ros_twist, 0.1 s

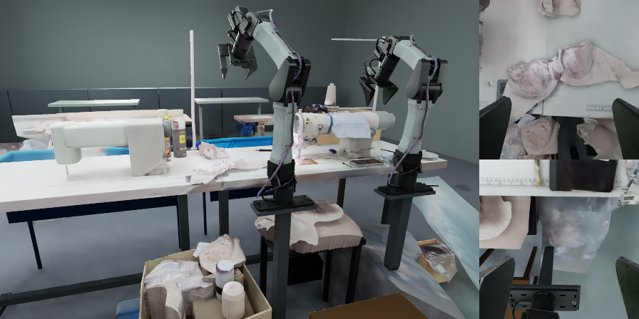R 274 -293 317, 49 0 -87, 3 -100 1, 86. L 327 336 429, 84 3 -54, 3 -100 -2, 86. Camera -827 626 438, 92 -25 -29, -26 -97 0

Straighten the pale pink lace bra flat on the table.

right_twist: {linear: {x: 0.000, y: 0.000, z: 0.000}, angular: {x: 0.00, y: 0.00, z: 0.00}}
right_gripper: {position: 0.087}
left_twist: {linear: {x: 0.003, y: 0.001, z: -0.017}, angular: {x: -0.04, y: 0.00, z: -0.04}}
left_gripper: {position: 0.087}
